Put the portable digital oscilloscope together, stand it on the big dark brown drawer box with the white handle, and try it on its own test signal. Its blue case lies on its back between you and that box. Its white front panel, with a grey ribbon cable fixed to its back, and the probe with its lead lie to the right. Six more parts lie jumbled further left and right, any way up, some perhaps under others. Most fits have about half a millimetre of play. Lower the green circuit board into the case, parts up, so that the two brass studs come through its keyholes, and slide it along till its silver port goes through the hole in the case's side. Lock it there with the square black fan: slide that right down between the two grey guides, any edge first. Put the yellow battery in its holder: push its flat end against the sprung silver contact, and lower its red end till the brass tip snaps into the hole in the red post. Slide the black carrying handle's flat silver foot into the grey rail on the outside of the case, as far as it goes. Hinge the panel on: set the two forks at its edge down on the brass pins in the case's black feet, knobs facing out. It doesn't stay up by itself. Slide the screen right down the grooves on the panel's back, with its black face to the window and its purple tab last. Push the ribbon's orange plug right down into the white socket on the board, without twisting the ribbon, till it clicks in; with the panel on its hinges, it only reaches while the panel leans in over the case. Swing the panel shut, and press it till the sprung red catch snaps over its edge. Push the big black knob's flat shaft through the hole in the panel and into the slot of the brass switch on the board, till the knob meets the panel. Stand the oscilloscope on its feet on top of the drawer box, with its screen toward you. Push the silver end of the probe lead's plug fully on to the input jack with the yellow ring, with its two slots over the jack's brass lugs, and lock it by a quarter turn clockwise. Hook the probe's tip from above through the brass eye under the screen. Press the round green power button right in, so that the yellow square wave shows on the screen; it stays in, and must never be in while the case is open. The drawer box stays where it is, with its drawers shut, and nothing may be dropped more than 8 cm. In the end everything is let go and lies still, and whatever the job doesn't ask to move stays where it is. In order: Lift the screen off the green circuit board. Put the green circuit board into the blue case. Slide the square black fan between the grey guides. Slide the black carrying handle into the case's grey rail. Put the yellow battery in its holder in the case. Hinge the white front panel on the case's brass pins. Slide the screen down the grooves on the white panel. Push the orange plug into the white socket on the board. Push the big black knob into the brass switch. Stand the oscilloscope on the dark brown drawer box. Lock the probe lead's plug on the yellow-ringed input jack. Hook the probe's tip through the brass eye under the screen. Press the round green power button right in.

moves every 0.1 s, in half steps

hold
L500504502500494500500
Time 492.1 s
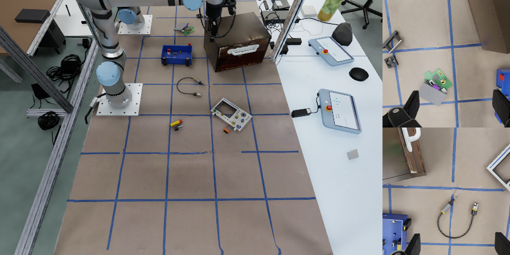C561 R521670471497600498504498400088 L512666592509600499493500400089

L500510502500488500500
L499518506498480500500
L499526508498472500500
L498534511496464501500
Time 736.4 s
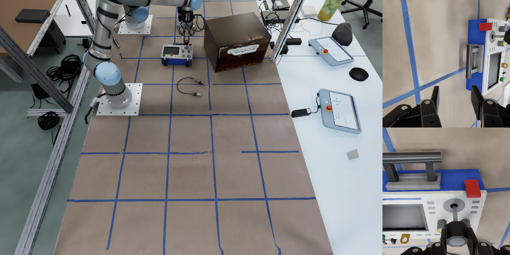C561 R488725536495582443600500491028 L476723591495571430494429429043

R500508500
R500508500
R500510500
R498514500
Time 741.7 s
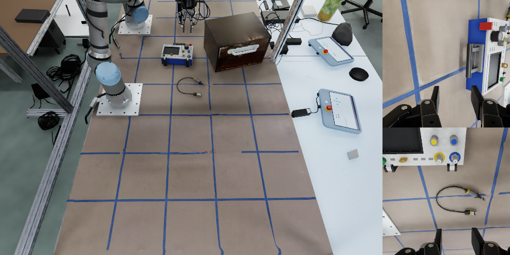C561 R490690512494582443600500490040 L476723591495571430494429429043

R502490498
hold
hold
R500504502
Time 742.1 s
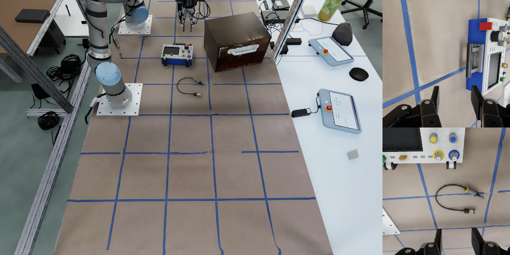C561 R491689511495582443600500490040 L476723591495571430494429429043

R498504502
R498506502
R498504502
R498504502
R498504500
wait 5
R502502500
R508508497502504498500
R513520492505508495500
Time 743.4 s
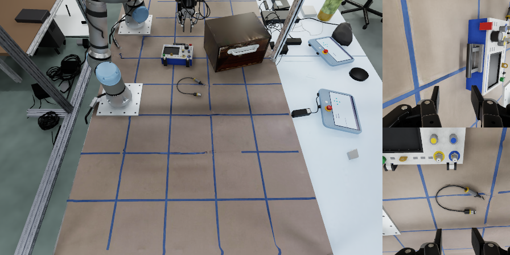C561 R491690511495582443600500490040 L476723591495571430494429429043

R522534484509514491500
R530550475512522488500
R537562468516528483500
R544574459519536479500
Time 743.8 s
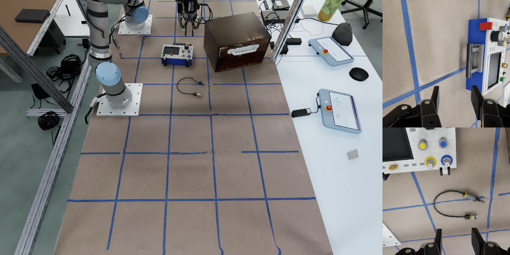C561 R494696509494585447598496482040 L476723591495571430494429429043

R551584449523540476500
R555594441526546472500
R558600432528550469500
R559604424529554467500
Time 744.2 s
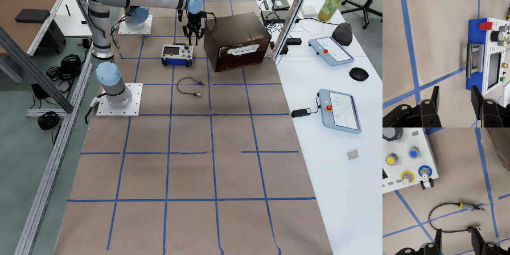C561 R500707502495590457593488464040 L476723591495571430494429429043

R557606416531558465500
R554606408532560462500
R551604401532564460500
R544600396534564458500
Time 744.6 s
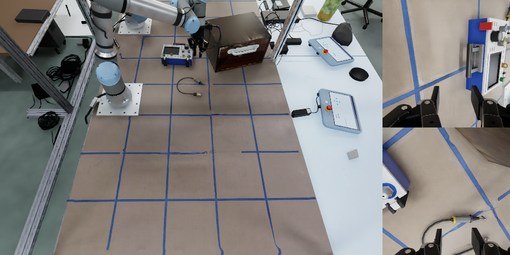C561 R507720492499595470578482441040 L476723591495571430494429429043

R539592390534566456500
R530584386533566454500
R522574383533566454500
R512564383531564455500
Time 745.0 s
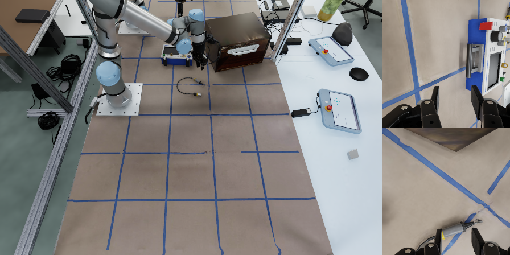C561 R511732479511598482555480419040 L476723591495571430494429429043

R502554384531562455500
R492542388529560455500
R483532393529558453500
R476520399527556455500
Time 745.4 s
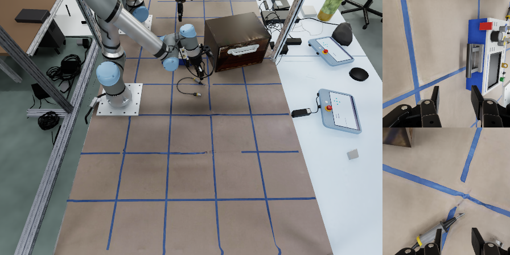C561 R510738465525596490529483406040 L476723591495571430494429429043

R469510406525552455500
R462500413524548458500
R459494421522546460500
R456486430520542462500
